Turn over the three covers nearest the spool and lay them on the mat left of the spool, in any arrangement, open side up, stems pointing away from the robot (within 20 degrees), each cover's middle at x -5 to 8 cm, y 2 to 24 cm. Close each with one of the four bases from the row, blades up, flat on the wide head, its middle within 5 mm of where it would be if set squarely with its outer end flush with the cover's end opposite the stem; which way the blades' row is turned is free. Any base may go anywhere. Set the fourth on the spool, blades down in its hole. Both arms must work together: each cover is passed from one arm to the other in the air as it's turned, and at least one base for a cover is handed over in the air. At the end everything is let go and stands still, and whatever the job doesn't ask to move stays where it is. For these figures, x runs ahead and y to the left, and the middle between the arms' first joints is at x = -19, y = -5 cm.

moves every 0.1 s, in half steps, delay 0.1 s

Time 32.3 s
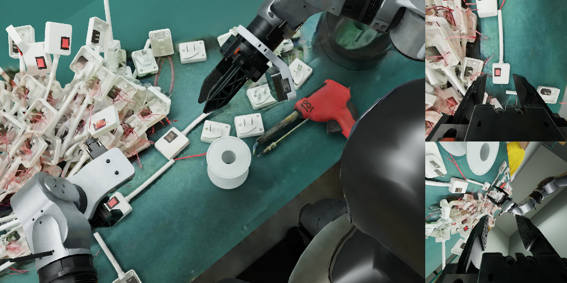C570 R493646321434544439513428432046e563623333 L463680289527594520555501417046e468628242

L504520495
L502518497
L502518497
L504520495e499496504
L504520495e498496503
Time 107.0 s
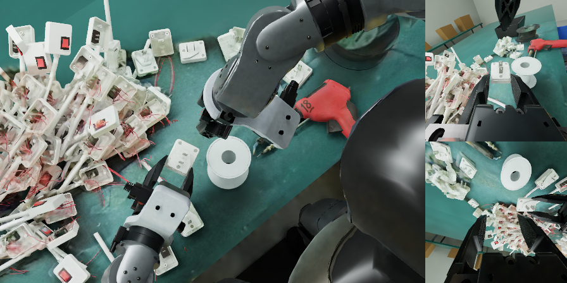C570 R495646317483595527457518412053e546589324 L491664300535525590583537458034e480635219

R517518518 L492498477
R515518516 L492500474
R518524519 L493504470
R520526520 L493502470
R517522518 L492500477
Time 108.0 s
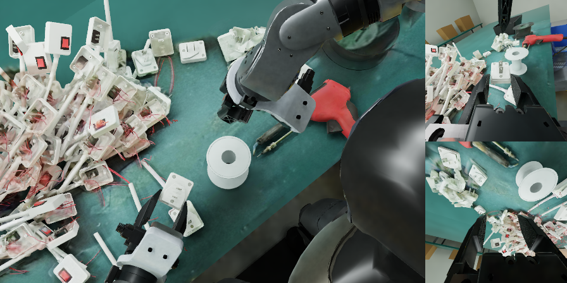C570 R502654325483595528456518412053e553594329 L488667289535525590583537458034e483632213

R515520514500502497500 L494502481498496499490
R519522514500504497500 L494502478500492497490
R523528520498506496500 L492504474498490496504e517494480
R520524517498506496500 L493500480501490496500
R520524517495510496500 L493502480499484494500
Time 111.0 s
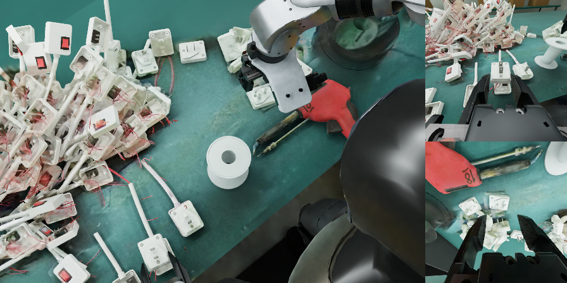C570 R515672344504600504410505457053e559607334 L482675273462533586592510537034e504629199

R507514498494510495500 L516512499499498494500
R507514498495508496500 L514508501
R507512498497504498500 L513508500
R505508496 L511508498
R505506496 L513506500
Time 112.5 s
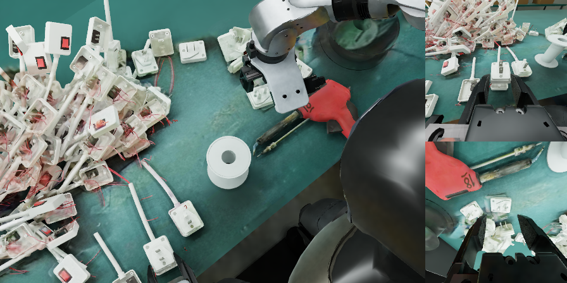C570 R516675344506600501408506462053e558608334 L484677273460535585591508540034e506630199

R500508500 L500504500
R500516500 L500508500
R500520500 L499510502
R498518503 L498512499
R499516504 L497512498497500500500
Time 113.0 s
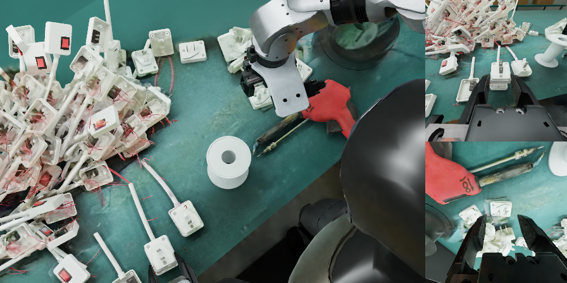C570 R517677343507600499408506462053e558610334 L484678273461535585592507540034e506631199

R498514506 L497512498
R500514507503502500500 L498510499
R499512504 L498512499
R499512504 L498512499
R499512504 L497510498
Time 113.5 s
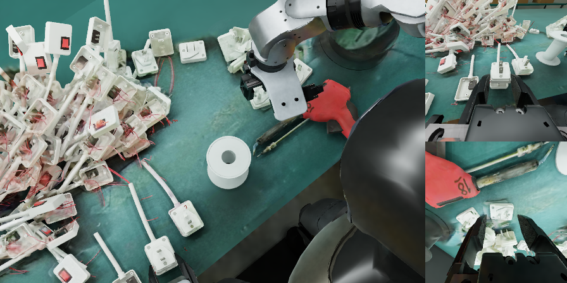C570 R517680343507600500407506463053e557612334 L484679273461536585592507539034e506632199

R499512504 L497508498497500500500
R499510504 L497508498
R499510504 L498508499
R499510504 L497510498
R501512506 L498510499
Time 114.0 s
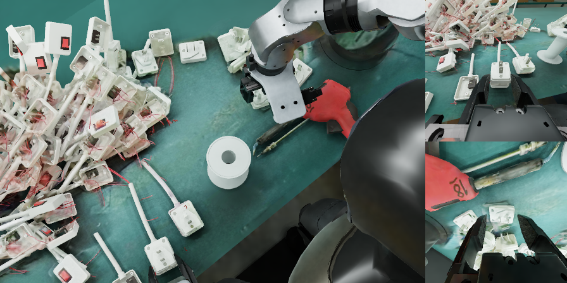C570 R517683343507600500407506463053e557613334 L484680273461536585592508539034e506633200

R499512504 L498510499
R499512504 L498510499
R499508504 L498508499
R500504507 L497504500
R499500504
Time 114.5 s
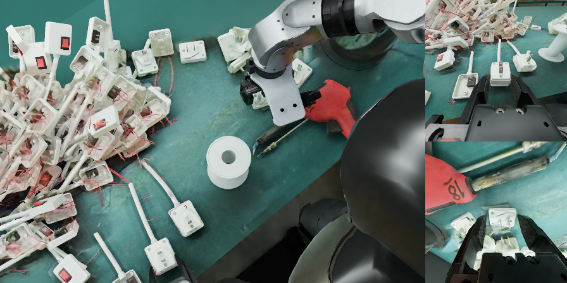C570 R517685343507600500407506463053e556614333 L484682273461537584592508539034e506634200

R499500504
hold
L498502499
hold
R500500503500500500484 L498502499498500499532
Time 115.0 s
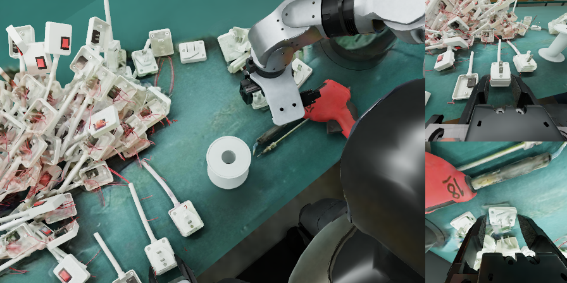C570 R517685343507600500407506463053e556614333 L484682273461536584592508539034e506634200

R499500502500500500484 L498500499498500499532
R499500502500500500491 L499488502498500499521
R498500499500500500494 L498474503
R501500498500500500494 L499472504
R501478498500500500494 L497470518503506502500
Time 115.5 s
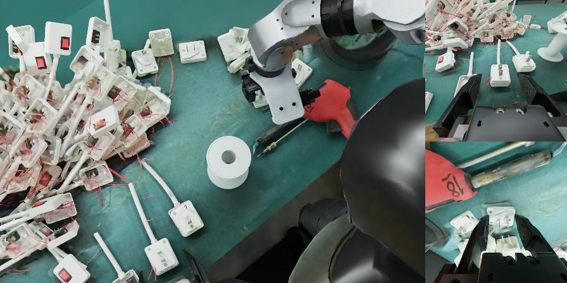C570 R517685344507600501407506464043e556614333 L484680273462538584592509538065e505632200

R501458498500500500504 L497468528505512504500
R495452496502496501500 L496470529505514504500
R486458489500494503500 L498476526505512504500
R482464487502492504500 L499482522503512502500
R483464490503492502500 L500484520503512502500
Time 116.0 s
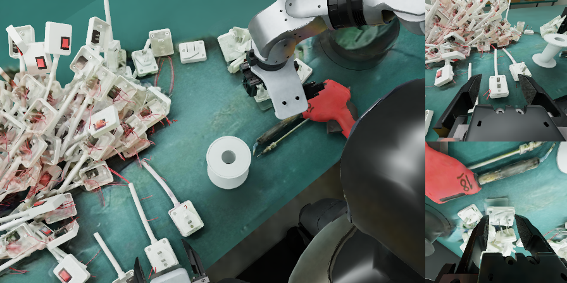C570 R516678343507600503408507461043e557610334 L483676277467536587595511531065e501630200

R484464491505492504500 L497484520503512502500
R486474492503494502500 L498486516504506501500
R481478488503492502500 L498486516503508502500
R475478486505488504500 L498486519505512504500
R470476483506484505500 L499484522505514504500
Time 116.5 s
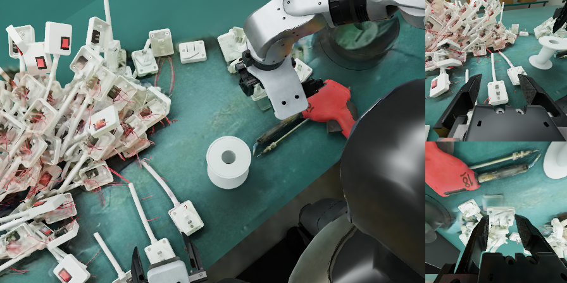C570 R514673341506600506411508455043e557607333 L484675279474535590596512524065e498630201

R470476483509484504500 L496484519505514504500
R471476486509486504500 L494488515502514504500
R469478484511484506500 L494490518504514505500
R469480484512482504500 L493488520504516505500
R468482483512482504500 L493488520504516505500
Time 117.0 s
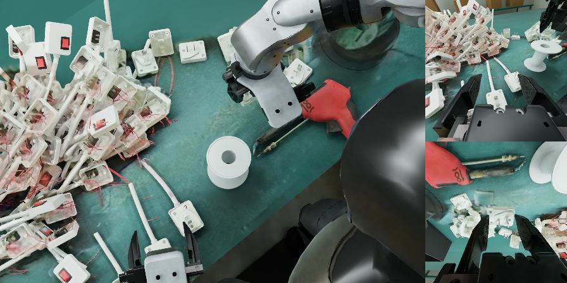C570 R508669337503599513417510446043e554605332 L484672283484532593598514512065e495630203

R466482485512482504500e482502494 L493488520504518505500
R471484488509486504500e488504496 L492488517504514505500
R470484487509484504500 L492488517504516505500
R472486484509482504500 L493486520505518506500e490510510
R468484483512480504500 L492484524505520506500e488512513
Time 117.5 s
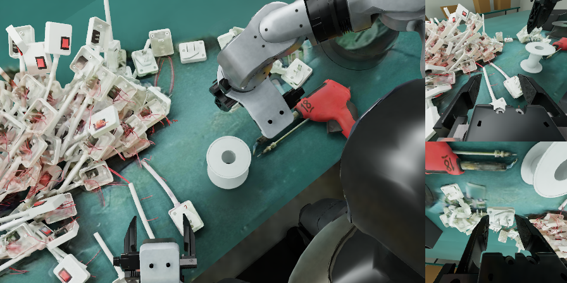C570 R503666333500598520424513436043e550604331 L484671286496530595599517498065e491631205

R466482485514480505500 L490486523504518508500
R476486489509486504500 L492492514502512507500
R477486490508488506500 L492490514502514507500
R472484487509486504500 L494488518505518506500
R466482482511482506500 L494484525506524509500
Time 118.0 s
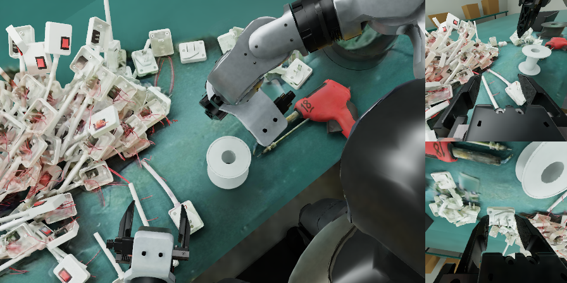C570 R498664329496596527432517429043e546604329 L483669290508528596597521486065e489634208

R469482484511482506500 L493488520504520505500
R471482488509488504500 L494488521504520505500
R470484487505492504500 L492484524505522506500
R466484485505494504500 L491482528507524508500
R474484491 L493486520504518505500
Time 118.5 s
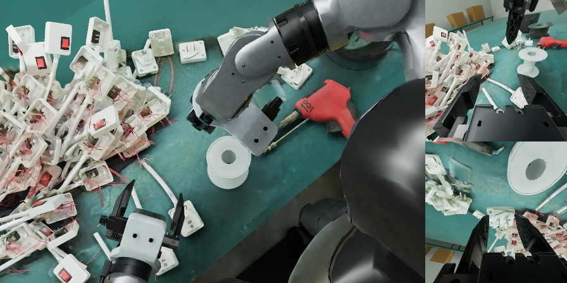C570 R492662325492594532440521423043e541603326 L483667294524526593591527469065e484636214

R474484488 L493488520504516505500
R475484486 L493484522505520506500
R472484481 L491480528507522508500
R472484484 L494484525505520506500
R474486485 L495486524504518505500
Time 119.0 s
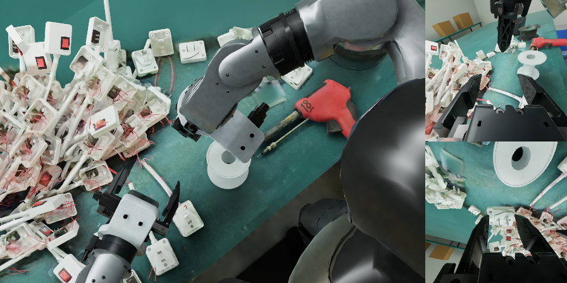C570 R487660322491594533441522422043e537603323 L483665299538525589584531455065e480638220

R477486488 L493486522504516505500
R482488491 L492486517504512505500
R484488491 L492488517504510505500
R484490491 L492486517505508506500
R483490490 L494484518506508505500
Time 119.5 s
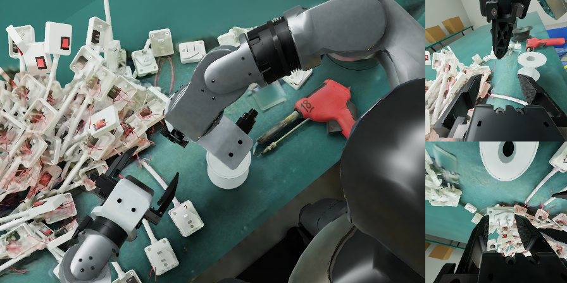C570 R484659319490594533441522422043e534603320 L483664302548525584577533446065e478640226

R484490491 L494484515505508504500
R488490493 L492486514505506504500
R489490494 L495486514505502504500
R489492492 L498486513
R489492492 L498484516
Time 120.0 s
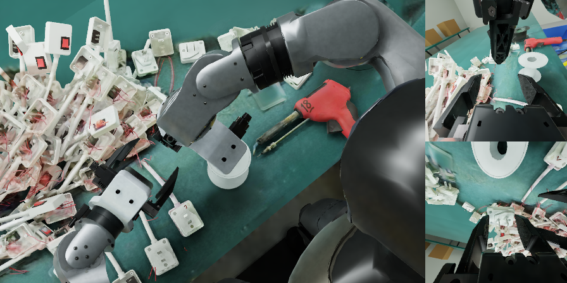C570 R481659318490594533441522422043e532603318 L483664304552526582574534442065e477641230

R489494492 L500482517505502504500
R490492493 L501480516505502504500
R489494492 L501482516505502504500
R489494492 L504482515506500502500
R490494490 L502480517506500502500
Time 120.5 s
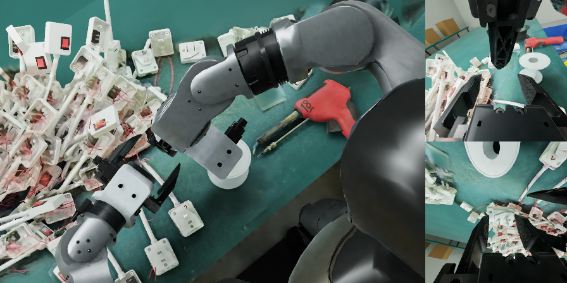C570 R480659316490594533441522422043e531603316 L483664306552526581574535442065e477641231

R492494494 L502482514506500502500
R490494493 L502482514506500502500
R489494492 L501480516506500502500
R492494494 L499480514506500502500
R492492497 L499480512506500502500
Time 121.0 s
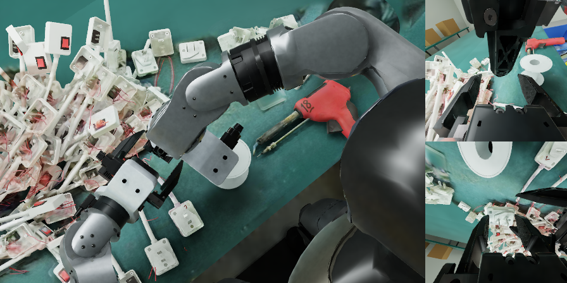C570 R479659314490594533441522422043e530604315 L484664307552526581574534442065e477642231

R494492498 L500482510506500502500
R494494498 L500482510506500502500
R497494498 L497482510505500504500
R497494498 L496482509506500502500
R497494500 L496482509506500502500
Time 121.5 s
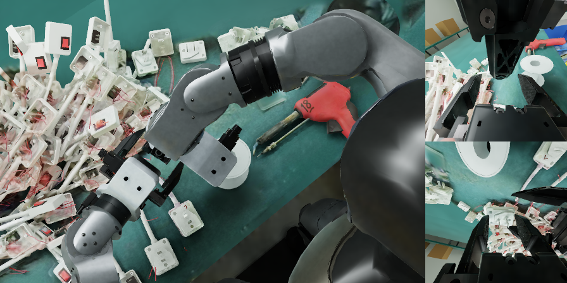C570 R478659314490594534441522422043e529604315 L485664308552526581574534442065e477642232

R497494500 L497482508508500503500
R497496500 L495484506506500502500
R497496500 L496488505
L498492503
hold
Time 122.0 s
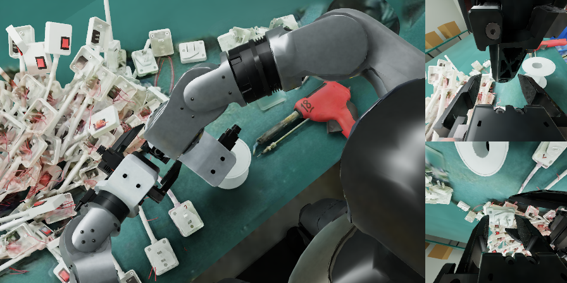C570 R478658314490594533440521422043e529604315 L485662309552525582573537443065e477641232

hold
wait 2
L502498501499500502495
L505496504499500504495
L505496504499500504490
L503500500498500503490
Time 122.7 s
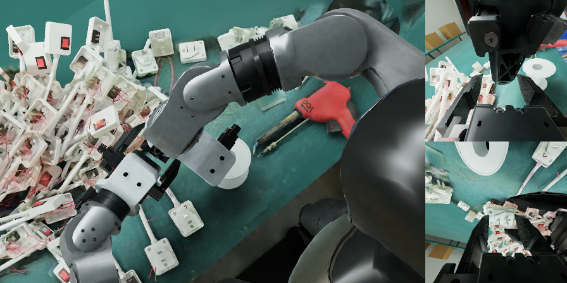C570 R478658314490594533440521422043e529604314 L485661309552524582573537443059e476641232

L500504497499500502490
L500504497499500502490
L498506499499500502490
L498506499497500500490
L498506499497500500490
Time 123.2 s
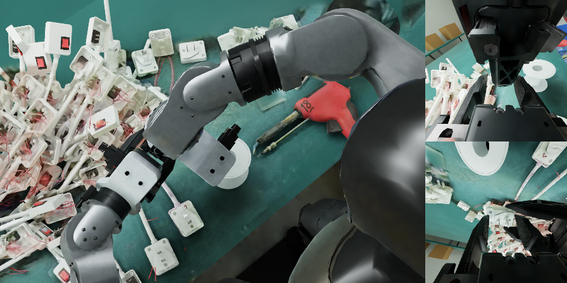C570 R478658314490594533440521422043e529604314 L485661309552524582573538443041e476641232

L498506499497500500490
L498506499497500500490
L498504499497500500493
L498504499498500499494
L497504500
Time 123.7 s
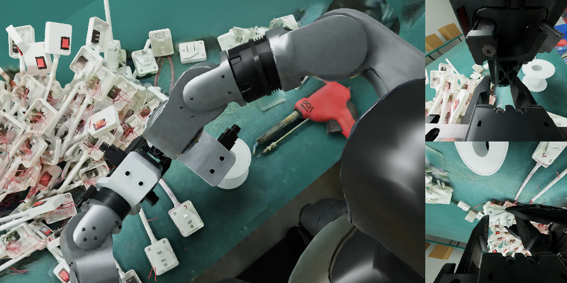C570 R478658314490594533440521423043e529604314 L485661309552525582572538442030e476641232

L498504499
hold
L500504500498498499506
L498504499
L498504499498498499515
L498504499500498500515
L498506499499500502511
L501500498
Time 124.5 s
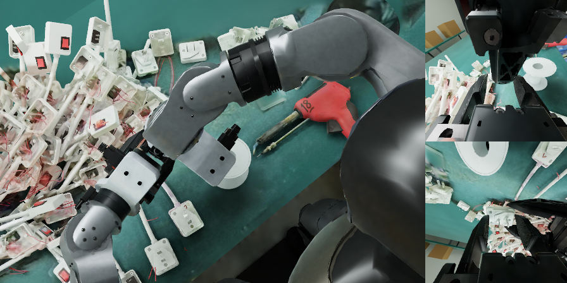C570 R478658314490594533441521422043e529604314 L485662309551526582573537443043e476641232

hold
L502496501
L503494502
L503494502
L503494502
L503494502
L503494502
L502496501
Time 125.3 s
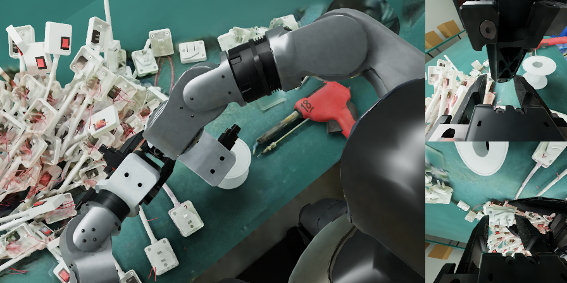C570 R478658314490594533441521422043e529604314 L485663309551526582572538442045e476641232

hold
hold
hold
hold
L500498500501500498481
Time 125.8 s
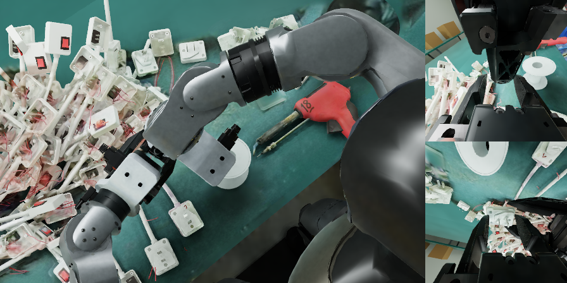C570 R478658314490594533440521422043e529604314 L485662309552526581572538442045e476641232

L500498500500500500481
L500498500500500500489
L500500500498500499492
L500500500498500499492
L500500500500500500492
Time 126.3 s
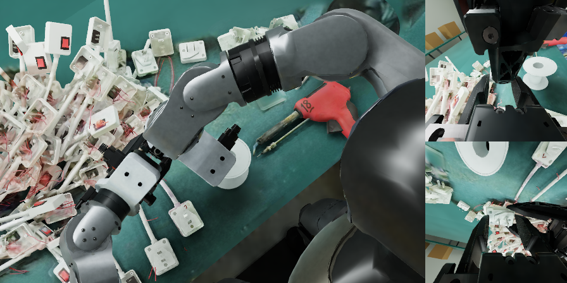C570 R478658314490594533441521422043e529604314 L485662309551526582572538443034e476641232

hold
hold
R500500500500500500514
R500500500500500500512 L500498500
R504488498500500500508
R508476496
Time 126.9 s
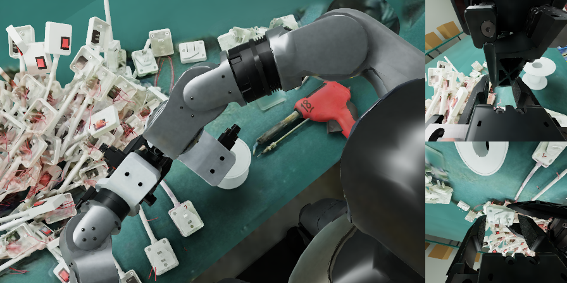C570 R478658314490594533440521423054e530603315 L485662309552526581572538442034e476641232

R510470490
R508476489
R512476491 L496500495
R514474495 L493502490
R516470495497500498500 L491502486
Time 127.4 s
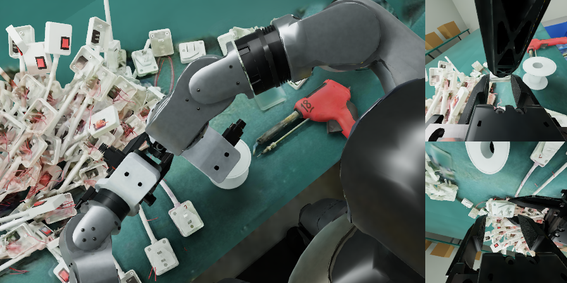C570 R479652314489593534440521423054e531600316 L485662309552526582572538442034e476641232

R516472492 L488504483
R516472492494498498500 L485506484
R515476494 L486504485
R519484502492500497500e515476504 L488504483500496497490
R524492508491500496500e517478508 L488506479500494497490
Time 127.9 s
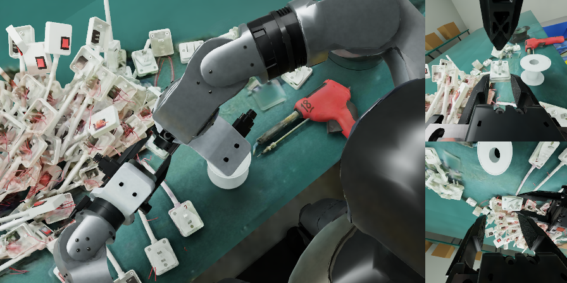C570 R482645314490594532440520423054e534596318 L483662306552526581572538442034e477641230

R530500517489502492500 L488506479500494497490
R532504517489500492500 L488504479498494499490
R531502516489500492500 L491502478500494500490
R526504515490502493500 L492502481
R525510514489500492500 L495500484501496498490
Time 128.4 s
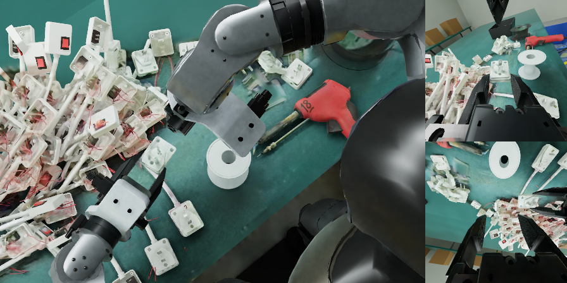C570 R487643318492596527439517423054e539593320 L481664301549526583575536445034e478640226

R527514518486502492500 L494500481502494497490
R526516522486504492500 L492504477500490497490
R527516520486502492500 L494500478501492498490
R526516519486502492500 L496500479501492498490
R524514518486502492500 L496500482501492498490
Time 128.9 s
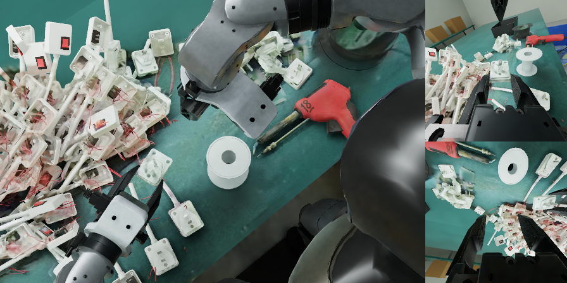C570 R492645323497598519438513423054e542594324 L480665296545526586578535449034e479638222

R522516517488502493500 L494502481500490497490
R524516518488502493500 L494502478500490497490
R524516521488502493500e510506507 L495502476501488496490
R526516519488502493500e507506508 L495500476501488496490
R527518520488502493500 L494500478501488496490
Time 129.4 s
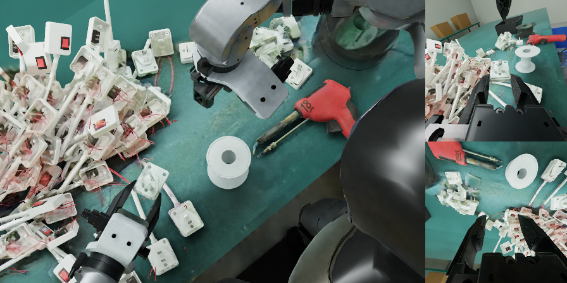C570 R497648328502599511437510423055e544597326 L480666292538526589583532455034e481637217

R521512516489502494500 L495500484501492498490
R520514513492500497500 L496502482501490498490
R522516514494500498500 L496504479500486497490
R527520518 L495506474498484496490
R527520518 L494502475499484494490
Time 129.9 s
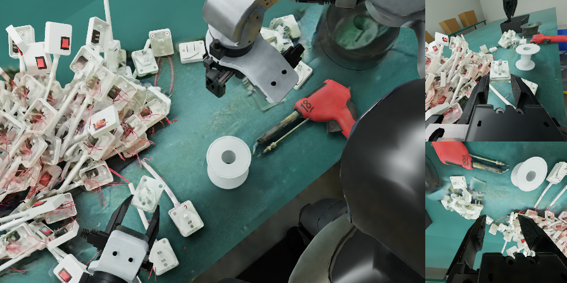C570 R501651332504600506436507424055e546598328 L479667288531525592588530462034e484635213

R525518516498498496500 L494502475501486496490e521498478
R526518515 L495502474499484494490e524498478
R525518514 L495504474499482494490
R527518518 L496508472496482495490
R526520512 L496508472498482496490
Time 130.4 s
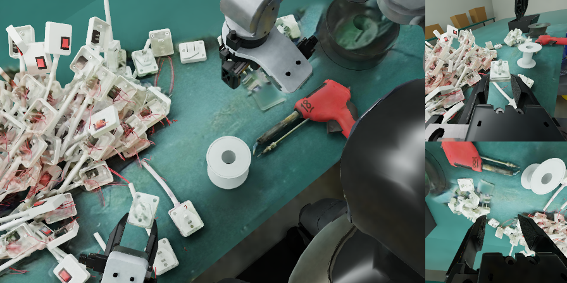C570 R506654337505600506435507424055e550600330 L478667283520525595593526474034e488633208

R522518511 L496506475498484496490
R521518508 L496506475499482494490
R523518510 L498508473499480494490
R526520512 L496508469498478493490
R526520512 L496508469498478493490
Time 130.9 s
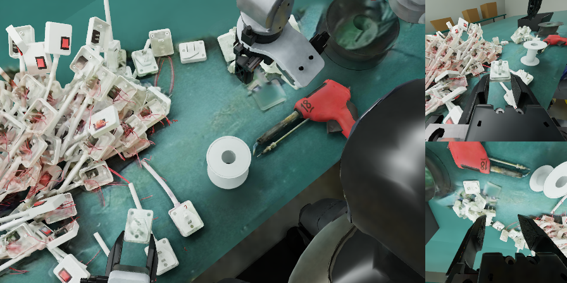C570 R511657341505600505435507424055e554602332 L477668278507526596596523487034e492631204

R516514505 L498504479499486494490
R519514504 L498504479499484494490
R521518506 L496508475498480493490
R527520510 L497510468497474490490
R522518507 L499508472499478492490
